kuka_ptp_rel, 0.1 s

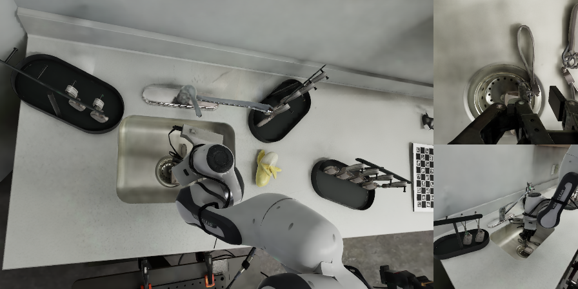R joints -23 40 13 -127 -37 167 -144, 528 -52 51, 6 -2 -100, -25 -97 0, 31. Camera 441 204 1018, 15 -36 -92, -4 -93 36

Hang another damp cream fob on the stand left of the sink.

PTP_REL {A1 -0.06, A2 -0.03, A3 0.06, A4 -0.04, A5 -0.10, A6 0.00, A7 0.09}
GRIP(30.6)
